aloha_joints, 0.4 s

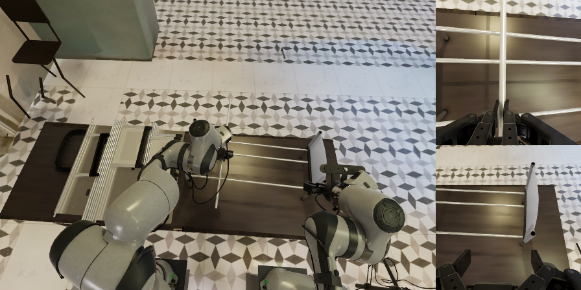R joints -7 -64 -5 -160 -1 125 -10, 350 -343 390, 49 -2 -87, -1 -100 2, 90. L joints -28 -4 4 -132 -14 140 -13, 501 20 237, 15 -24 -96, -5 -97 24, 10. Camera 65 35 1175, 48 1 -88, 6 -100 2
[-0.497, -0.076, 0.069, -2.302, -0.247, 2.447, -0.231, 0.11, -0.114, -1.111, -0.087, -2.785, -0.016, 2.176, -0.175, 1.00]

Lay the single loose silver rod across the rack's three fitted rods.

[-0.516, 0.012, 0.062, -2.344, -0.233, 2.613, -0.257, 0.00, -0.114, -1.111, -0.087, -2.785, -0.016, 2.176, -0.175, 1.00]
